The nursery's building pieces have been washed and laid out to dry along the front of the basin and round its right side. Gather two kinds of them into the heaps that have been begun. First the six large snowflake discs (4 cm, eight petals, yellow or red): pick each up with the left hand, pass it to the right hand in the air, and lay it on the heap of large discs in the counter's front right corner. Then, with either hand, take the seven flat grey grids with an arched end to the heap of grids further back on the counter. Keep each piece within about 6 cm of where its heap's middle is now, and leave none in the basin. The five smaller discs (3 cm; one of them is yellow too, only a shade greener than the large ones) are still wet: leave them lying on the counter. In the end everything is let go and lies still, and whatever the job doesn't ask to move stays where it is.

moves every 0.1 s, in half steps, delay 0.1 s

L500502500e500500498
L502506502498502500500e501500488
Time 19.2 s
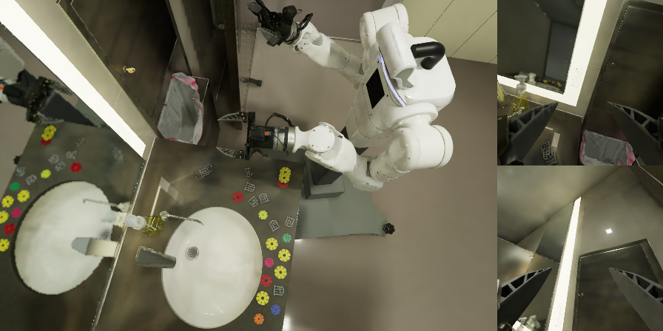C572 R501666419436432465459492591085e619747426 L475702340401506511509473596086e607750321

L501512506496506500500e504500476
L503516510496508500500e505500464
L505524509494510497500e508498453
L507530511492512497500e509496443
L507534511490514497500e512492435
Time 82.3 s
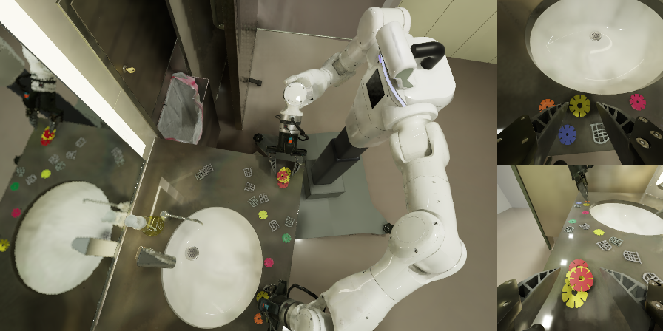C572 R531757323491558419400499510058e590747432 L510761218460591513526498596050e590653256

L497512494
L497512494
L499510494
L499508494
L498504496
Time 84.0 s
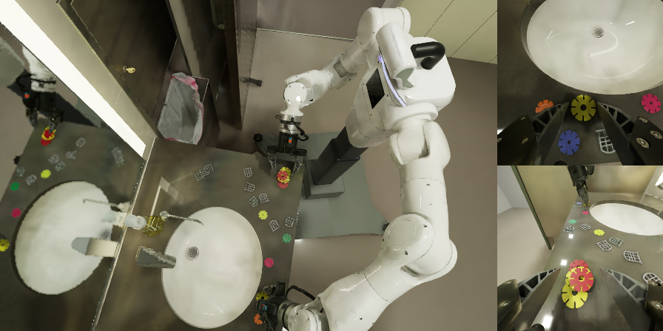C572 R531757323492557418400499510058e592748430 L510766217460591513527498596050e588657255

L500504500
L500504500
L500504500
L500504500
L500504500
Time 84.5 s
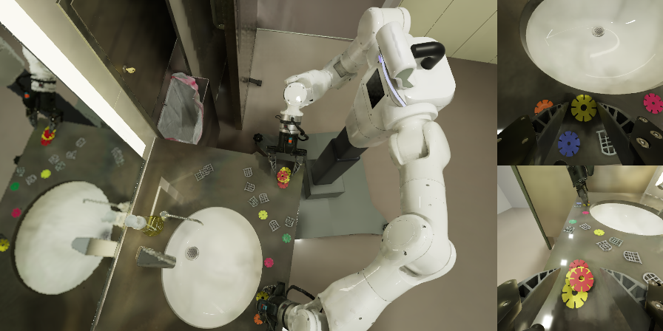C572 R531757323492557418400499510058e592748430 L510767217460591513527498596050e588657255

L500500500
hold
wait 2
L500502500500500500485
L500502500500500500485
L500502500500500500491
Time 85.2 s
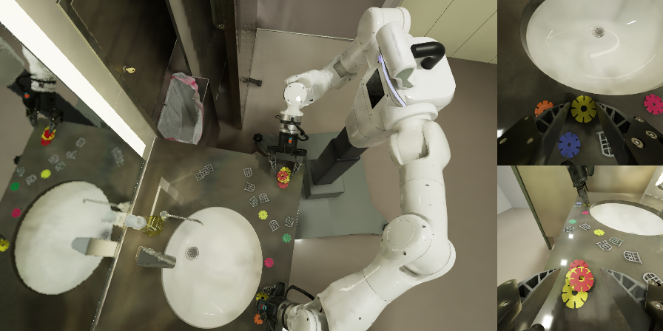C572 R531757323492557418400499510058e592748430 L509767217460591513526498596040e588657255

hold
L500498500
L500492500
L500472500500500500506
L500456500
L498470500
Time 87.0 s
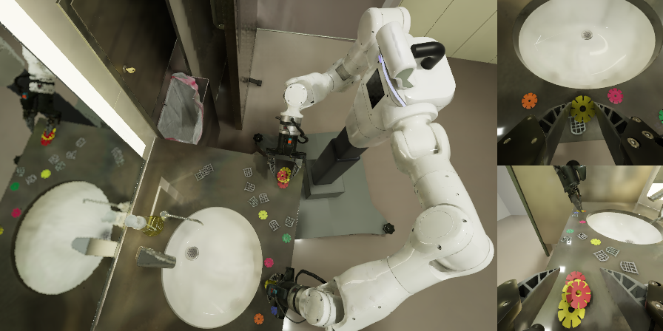C572 R529753319488550414401499513058e594749425 L517759230460591512526499597040e598644258

R488484473490504499500 L513500575
R486486473490504499500 L507496575
R487484471490504501500 L505494573
R489488471490506501500 L502486570
R489488469490504501500 L502482570
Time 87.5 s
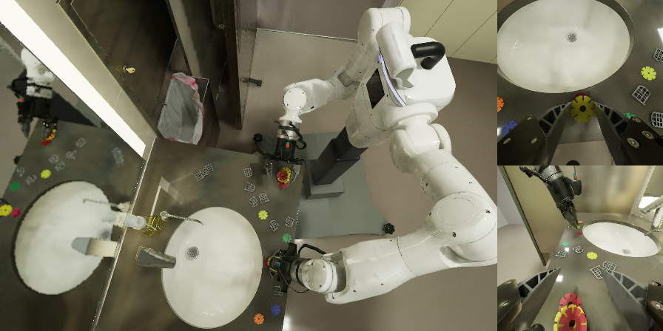C572 R525748311483541410402499518058e597749416 L519758249460591512526498597040e603635263

R491490467490504501500 L498478570
R489492467490504501500e517498465 L498478570
R493496465488504501500 L498476570
R489498467490504501500 L498474570
R494502481e496500498 L498484542e503484514
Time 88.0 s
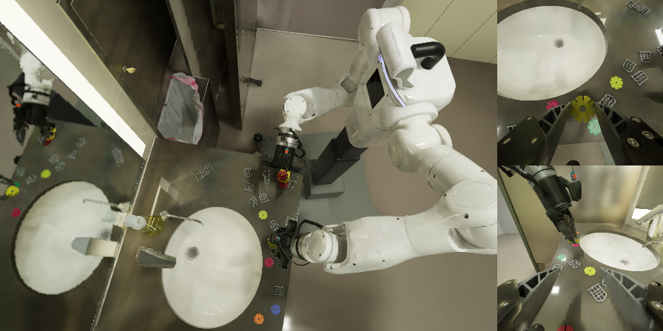C572 R523745303480532408402498521058e601749410 L519752265460591512526498597040e605629268

R494498479494502499500 L498484542
R495502486e494500503 L498490526e503490508
R498502478494502499500 L498484542
R495502486e494500503 L500490526e503492508
R496502480494502499500 L498486544
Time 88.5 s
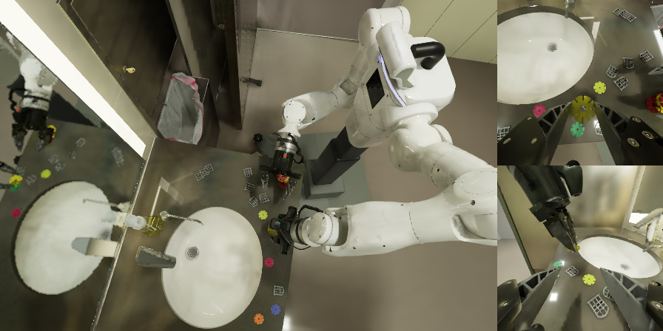C572 R521744298478527406403499523058e600749408 L519749274460591513526498596040e606626271

R495504488e491500505 L497490528e503494508
R499504484496500500500 L499488538
R497504488 L500492526
R497504486496502500500 L499490536
R497500490e498500502 L498494520e499496506
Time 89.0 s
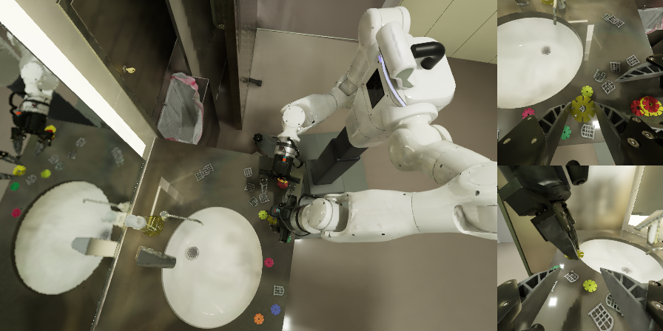C572 R520744295476523406403499525058e599749408 L519746283460591513526498597040e607624273

R501504490498502500500 L500494524
R497506490498502502500 L500494526
R499506490 L499494528
R501504492 L499496514
R500500496e491500509 L500498504e500500500
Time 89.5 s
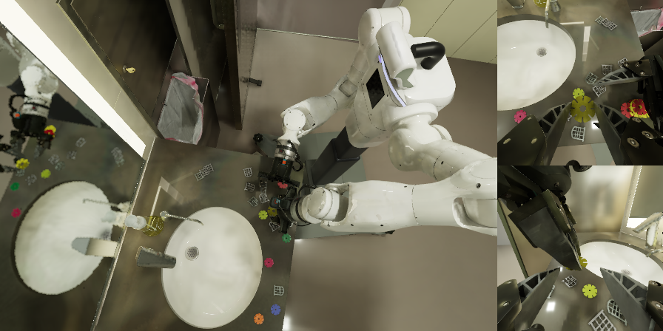C572 R519745292475521406403500526058e599749408 L519745289460591513527498596040e607623275

R498500496498500500500 L499498508
R498506496 L499498514
R499506494498500500500 L499498516
R499502494 L499500512
R499502494496502500500 L501500512
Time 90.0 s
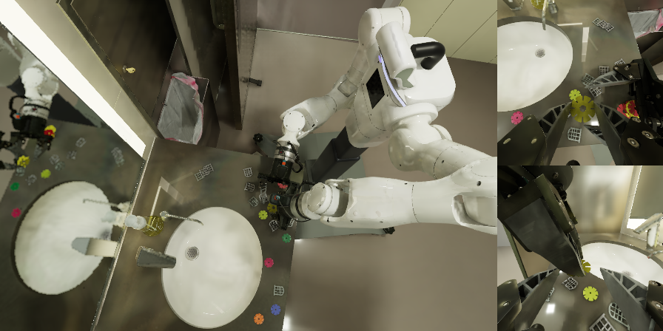C572 R519745291475519405403500526058e599749408 L519745291459591513526498596040e607622275

R499502494 L501500512
R501504494 L501500510
R500502496500500500475 L499500506
R500502498500500500475
R500502498500500500486
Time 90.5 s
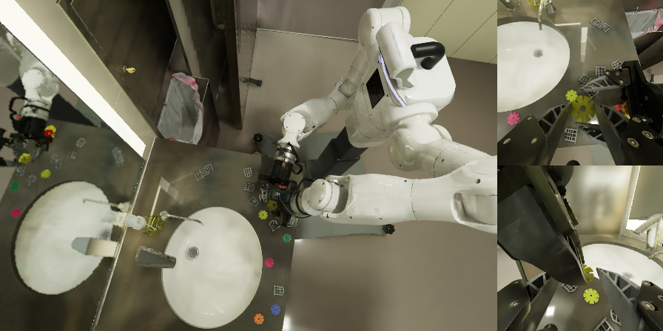C572 R519745290474518405404500526043e599749407 L519745293459591513527498596040e607622275

R496502500500502500495
R496502500500502500495
R498502502500502500495
R498502502500500500505
hold
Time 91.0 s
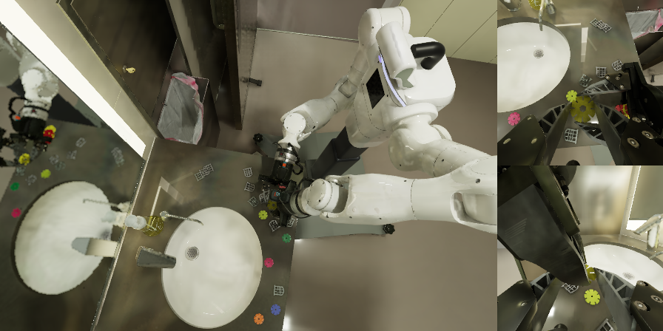C572 R519745290474517405404500526039e599749407 L519745293459590513526499596040e607622276

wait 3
L502500500500502500514
L502500500500502500511
L500496500500500500506
R504500498 L496488498
R507502511506498499500 L496482498
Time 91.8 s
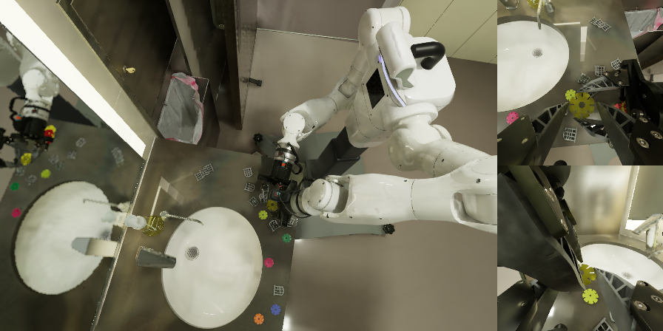C572 R518745290474517405404500527039e599749408 L520745294460591513527498596050e607622276

R510502523512494497500 L496480498
R515498539514492499500 L489488507500512502489
R516498550516494499500 L482496518500524502489
R521506558516494497500 L475502528500528500493
R525506560516492499500 L473504534500530500500
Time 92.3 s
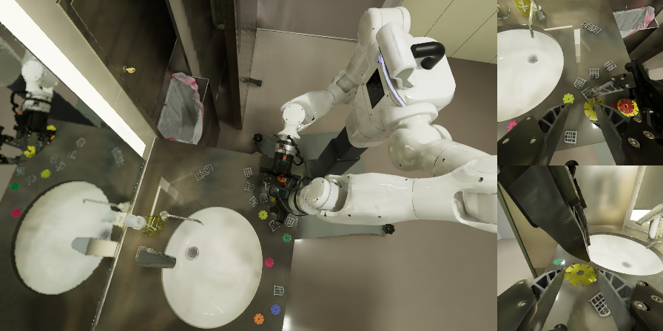C572 R523748301480531407402500521039e596749416 L517743298462591519540498592040e604623275

R524514562516494497500 L468508539500532502500
R525516560516494497500 L466512543500532502500
R525524558518492498500 L466516545500534502500
R525530556518492498500 L464518545500536502500
R520534544516494499500 L466520543500536500500
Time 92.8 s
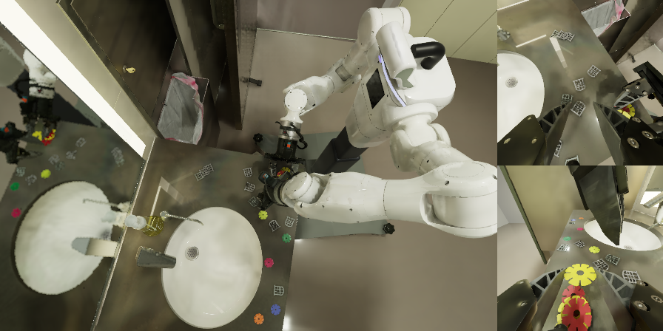C572 R529754317487547413401499515039e594749428 L510746309470591529566498575040e592626275

R517538534516494497500 L464520543500534500500
R514534517514492495500 L464518543500534502500
R505526507514492497500 L466516545500536502500
R504516502508496499514 L466520543500534502500
R502504500502500500513 L466524541500534502500
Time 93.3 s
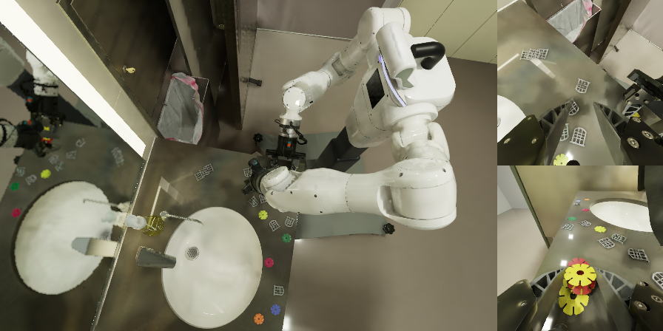C572 R531762322492557418401500510043e591747433 L502752321480590538586498550040e576632279

R504500498500500500510 L471534536500532502500
R504496498 L473540532500530502500
R501482506496502500506e515504491 L482548520500530500500
R497468516492504501505e525506494 L485552513500528500500
R492456527488504501500 L490534501498516500500
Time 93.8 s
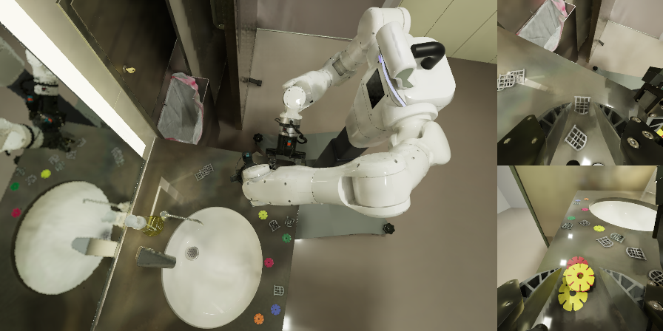C572 R530759323490555417401499512057e592747434 L498763329492590542597497524040e563639285

R490454539488504501500 L494510499
R485456551488506503500 L494498499
R487456553488506503500
R485460557488506503500
R485460557486506503500
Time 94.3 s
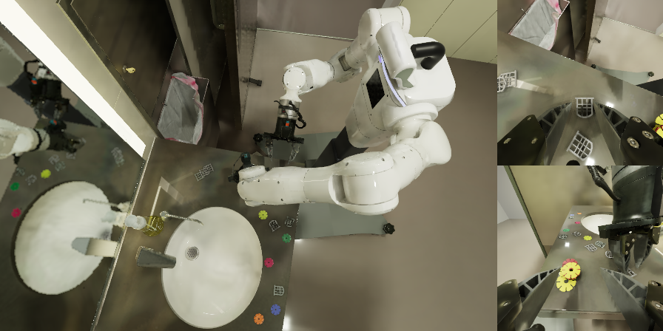C572 R526748336485545412401499517058e599747438 L497764329493591542597497522040e560642286

R485462557486506503500
R485462557488506503500
R483464559488508501500
R485466555488506501500
R493480534494504501500
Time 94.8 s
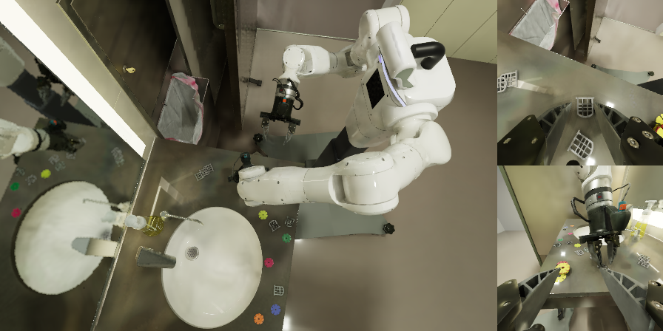C572 R522739349479535409402499522058e604746441 L497764329493591542597498522040e560642286

R494484528496502502500
R494480528494502501500
R491484529494504501500
R496488524494502499500e506492521
R499492512e502492522
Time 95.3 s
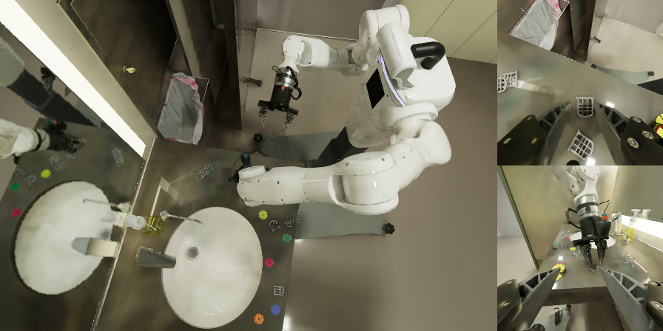C572 R520735357476530408403499525058e606746443 L497764329493591542598498522040e560642286

R497498512
R497494510496502500500
R497492512
R499494510
R499494510496500500500
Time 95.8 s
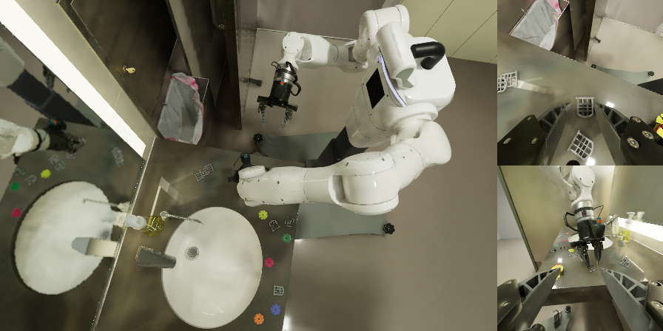C572 R519733360475528408404499526058e607745445 L497764329493591542598498522040e560642286

R499494510
R499494508496502500500e507494515
R500496504e505492516
hold
hold
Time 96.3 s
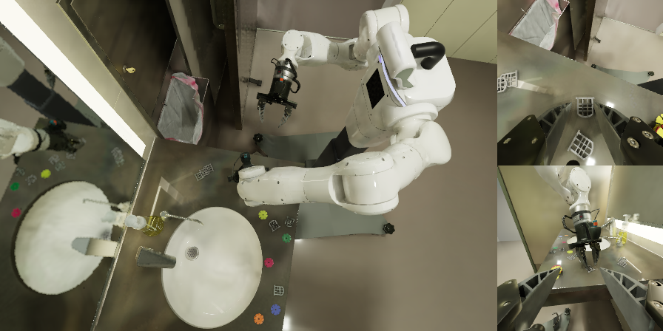C572 R518732362473526407404500528058e608744447 L497764329493591542598498522040e560642286

R504500498
R504500498
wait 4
L502502498500498502500
L506506499
L506508499
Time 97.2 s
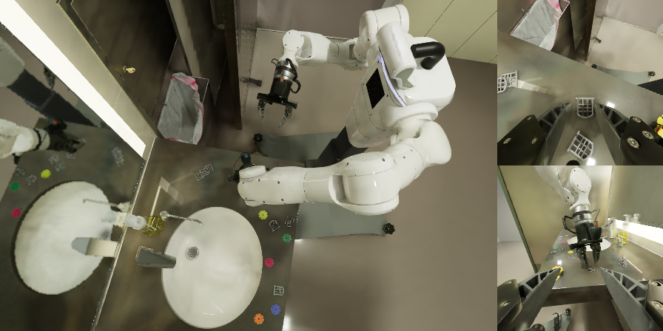C572 R518732362474526407404500527058e608744448 L497765329492591542597498522040e560642286

L504508498500498500500
L502508498
L502508498
L500506498
L500504498
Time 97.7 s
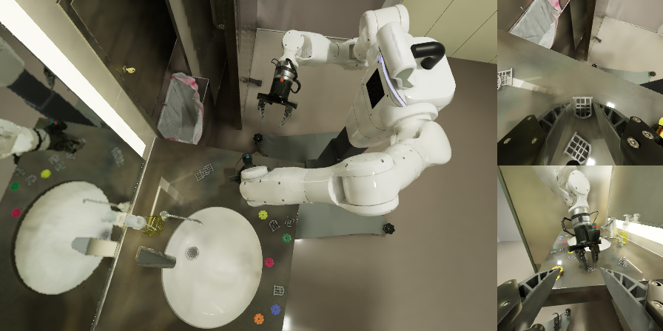C572 R518732362474526407404500527058e608744448 L498766329492591542597498523040e560642286

L498504498
L498504498
L498504498
L500506498
L500500500
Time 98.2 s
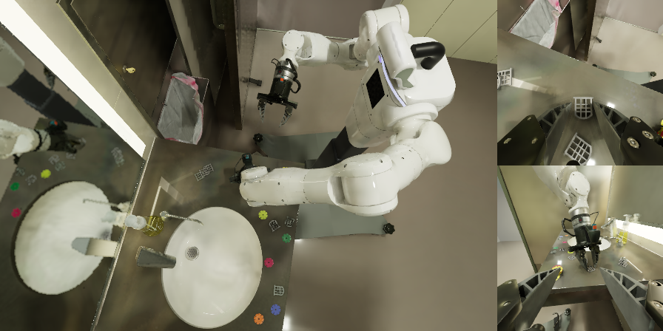C572 R518732362474526407404500527058e608744448 L498767329491590542597499523040e560643286

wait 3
L500502500500500500485
L500502500500500500485
L500502500500500500492
L500502498500500500495
L500498498500500500495
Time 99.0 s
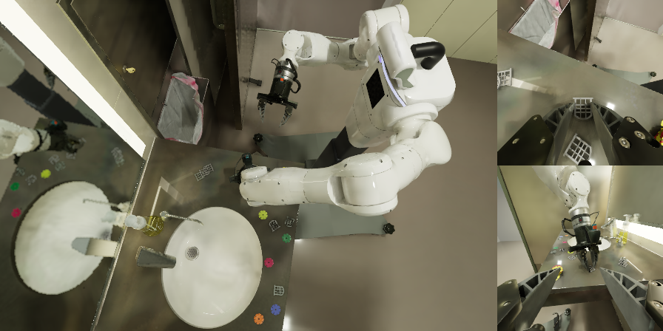C572 R518732362474526407404500527058e608744448 L498767329491590542597499523030e560642286

L500492498500500500495
L500472498500500500505
L500456500
L498468502
L500490500
hold
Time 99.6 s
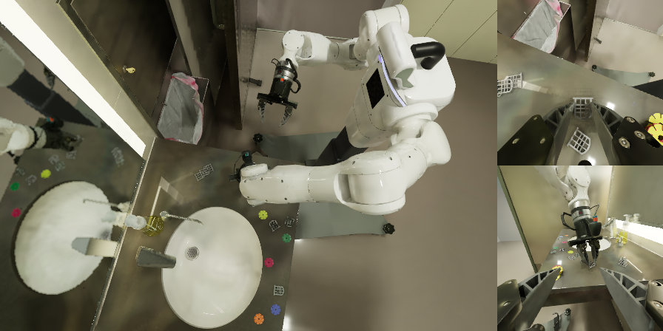C572 R518732362474526407404500527058e608744448 L498761329491591542597499523030e562640286

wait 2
L484492501500488500500
L466488499500476500500
L446488501500472502500
L436490502500472502500
L434496502500470500500
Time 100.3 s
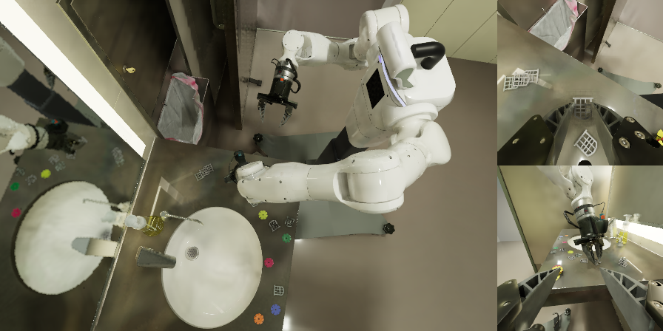C572 R518732362474526407404500527058e608744448 L488759329484591539591498542030e560640287

L430498500500468500500
L430500500500468502500
L430498502500466502500
L432498502500466500500
L432498502500468500500
